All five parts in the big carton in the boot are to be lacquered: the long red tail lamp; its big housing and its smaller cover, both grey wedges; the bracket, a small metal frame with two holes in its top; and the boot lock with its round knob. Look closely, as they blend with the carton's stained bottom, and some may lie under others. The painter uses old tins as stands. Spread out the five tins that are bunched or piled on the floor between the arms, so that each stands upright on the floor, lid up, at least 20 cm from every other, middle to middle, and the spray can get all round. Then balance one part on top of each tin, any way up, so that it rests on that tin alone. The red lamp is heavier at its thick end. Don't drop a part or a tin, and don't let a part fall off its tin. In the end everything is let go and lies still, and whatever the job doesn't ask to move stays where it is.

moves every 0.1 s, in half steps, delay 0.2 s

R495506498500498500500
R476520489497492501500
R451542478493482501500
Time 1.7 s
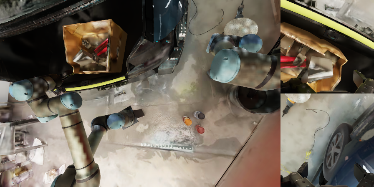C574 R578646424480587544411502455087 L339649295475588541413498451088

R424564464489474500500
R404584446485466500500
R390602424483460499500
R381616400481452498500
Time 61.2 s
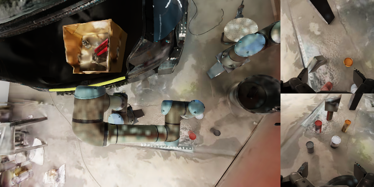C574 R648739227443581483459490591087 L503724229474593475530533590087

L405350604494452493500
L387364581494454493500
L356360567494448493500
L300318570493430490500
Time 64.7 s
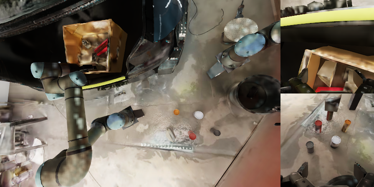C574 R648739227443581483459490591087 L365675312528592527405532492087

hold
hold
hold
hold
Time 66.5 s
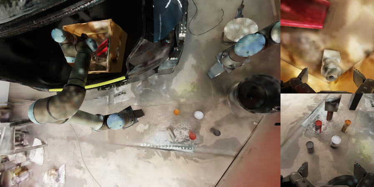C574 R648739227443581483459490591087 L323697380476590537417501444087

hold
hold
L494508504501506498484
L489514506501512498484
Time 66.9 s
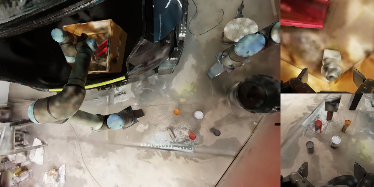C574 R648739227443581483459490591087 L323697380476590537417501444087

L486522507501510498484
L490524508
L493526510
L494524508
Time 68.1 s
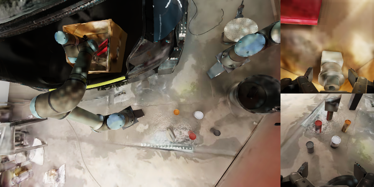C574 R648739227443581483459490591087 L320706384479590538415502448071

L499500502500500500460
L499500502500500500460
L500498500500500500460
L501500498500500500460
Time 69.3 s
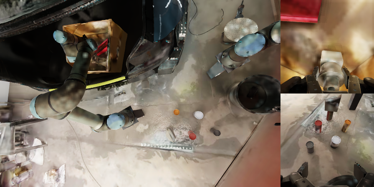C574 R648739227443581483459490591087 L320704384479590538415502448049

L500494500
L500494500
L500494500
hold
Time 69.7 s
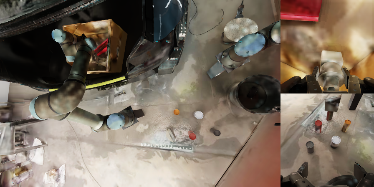C574 R648739227443581483459490591087 L320702384479590538415502448049

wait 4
L503496493499496502490
L511484470496490505490
L524468436489480510490
L535452404486470516490
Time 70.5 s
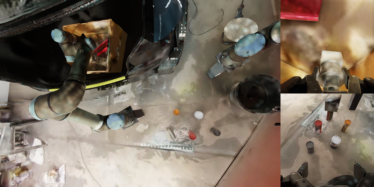C574 R648739227443581483459490591087 L320701384478590538415502447049

L537438379487462523490
L532428361490460531490
L523422352495462535490
L514420357501466538490
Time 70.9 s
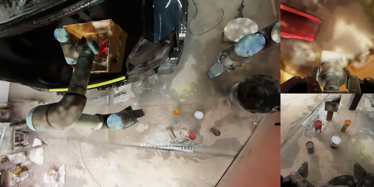C574 R648739227443581483459490591087 L326691365461589525428488432049

L506426369507472538490
L501434391508478536490
L498450418508486530490
L498468451507492519490
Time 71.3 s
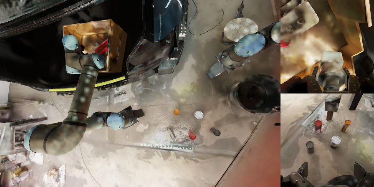C574 R648739227443581483459490591087 L328678342440578515447475419049

L498488479503498508490
L500498496
hold
hold
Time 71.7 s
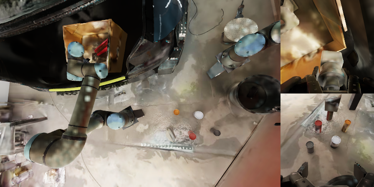C574 R648739227443581483459490591087 L327671331429569515456472415049

hold
L512502503
L543498511501504494490
L591494517503508488490
L637486518504512482490
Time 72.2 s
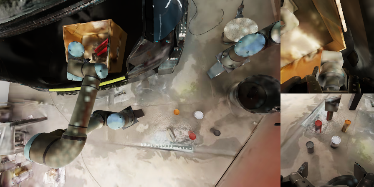C574 R648739227443581483459490591087 L328671331429569514456472415049

L675482506504514477490
L701476488501514474490
L716474459497514472490
L715468428494514473490
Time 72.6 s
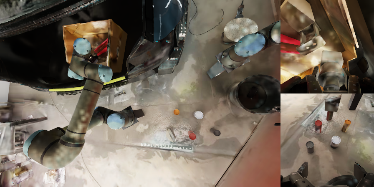C574 R648739227443581483459490591087 L354669333439576520446479418049

L703464396491512476490
L677458369488510479490
L647456354484508482490
L610456343484506486490
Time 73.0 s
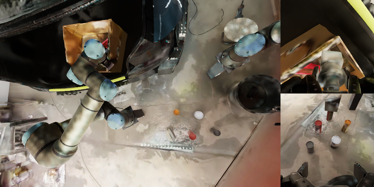C574 R648739227443581483459490591087 L389664322452585522438485423049

L574456345485504493490
L541458356486502498490
L517462376488502501490
L500468399490500502490
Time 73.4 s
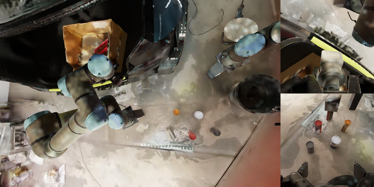C574 R648739227443581483459490591087 L412655291461591514433483427049

L492476426494500504490
L493484457
L497494483
hold
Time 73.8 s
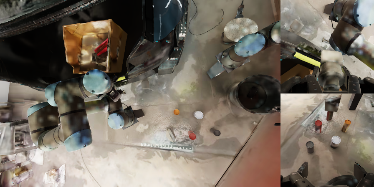C574 R648739227443581483459490591087 L412649274460591509434478429049

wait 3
L506502501
L528510506
L560520512
L594534516503500499490
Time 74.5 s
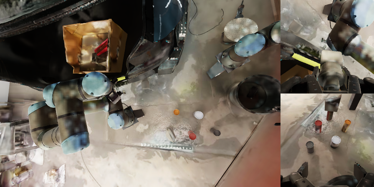C574 R648739227443581483459490591087 L413649272460591509433477429049

L622548518
L644564517504500500490
L665582513504500500490
L680600504507502499490
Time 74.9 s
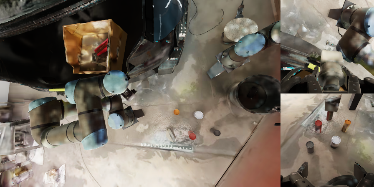C574 R648739227443581483459490591087 L431655275460591510433479429049

L690622493507502499490
L691640481507502499490
L689662469507500499490
L681680454508500497490
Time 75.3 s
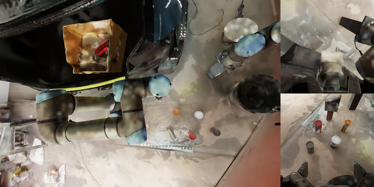C574 R648739227443581483459490591087 L459671276461591513433482428049

L667696441508500497490
L648708431508502497490
L627718423508502497490
L603724417508502497490
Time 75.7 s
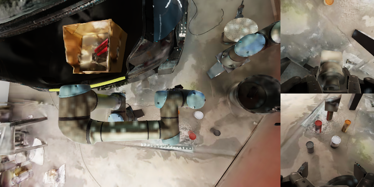C574 R648739227443581483459490591087 L493703268463591518432487428049

L578724415508500497490
L552720414508500497490
L529714416506500496490
L509702423506502496490
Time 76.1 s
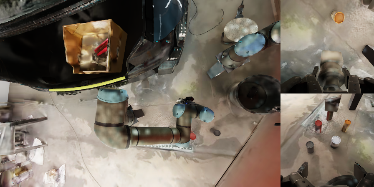C574 R648739227443581483459490591087 L514743253466591523431492428049

L491688432506502496490
L479670440506502496490
L469650451
L465628460505500498490
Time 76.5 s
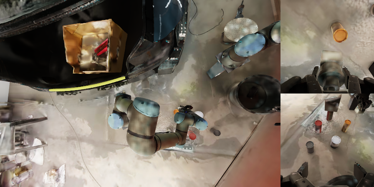C574 R648739227443581483459490591087 L517785237469591527430498428049

L464608468
L469584477503500497490
L473562486
L482536492
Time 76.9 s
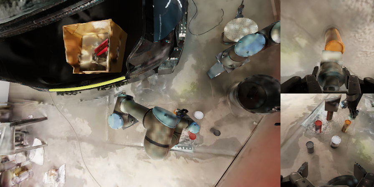C574 R648739227443581483459490591087 L512806231470591530430500428049

L491518496
L498504499
hold
hold
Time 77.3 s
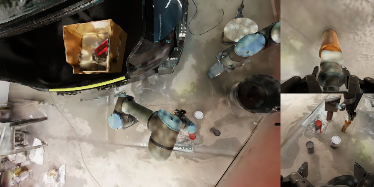C574 R648739227443581483459490591087 L509814228471591530430501428049

hold
L500508500
L498516499502502501490
L498522499
L498520499
L500514500
L500512500
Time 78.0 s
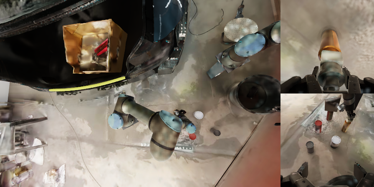C574 R648739227443581483459490591087 L508816228471591531430502429049

L500512500
L499510502
L499506502
L500502500500502500539
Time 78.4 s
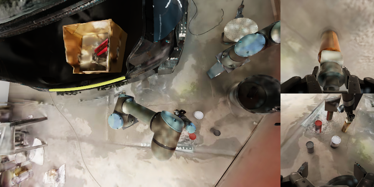C574 R648739227443581483459490591087 L508818228471591531430502429049

L500502500500502500539
L500500500500502500539
L497500501500500500532
L497488501500500500520
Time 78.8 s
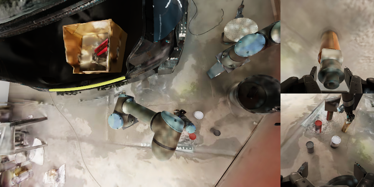C574 R648739227443581483459490591087 L509819228471591531429502430062

L500476500500500500508
L501478498
L503476499
L500474500
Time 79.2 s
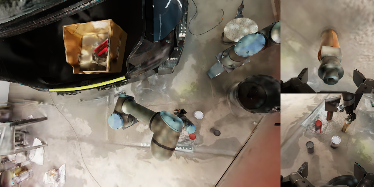C574 R648739227443581483459490591087 L508817228471591531429502430087

L503476499
L500488500
hold
hold
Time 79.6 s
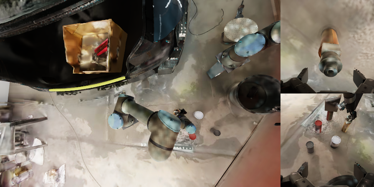C574 R648739227443581483459490591087 L508813228471591531429502429087

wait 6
L504494502
L508476506497498501500
L515446516495494502500
L522414525493490501500
L524386535490488502500
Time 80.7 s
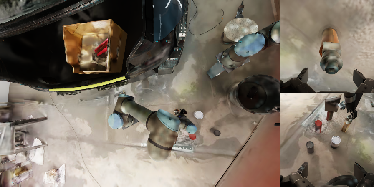C574 R648739227443581483459490591087 L509810229471591530429501429087

L521360547487486501500
L513334559484484502500
L499310570483482499500
L481292577482480501500
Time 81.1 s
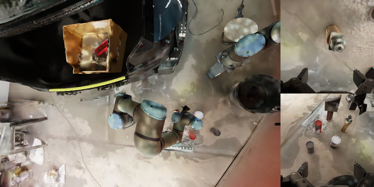C574 R648739227443581483459490591087 L513788236467592521435495424087

L456278583481478498500
L430272582481478498500
L402270581480478495500
L376274571479480493500
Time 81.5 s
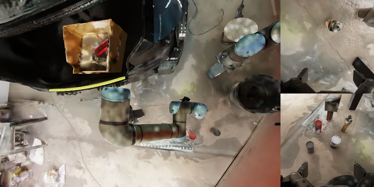C574 R648739227443581483459490591087 L507750250466594506445486417087

L353282559480480491500
L333296539482480492500
L322314521483478490500
L316336500484480491500
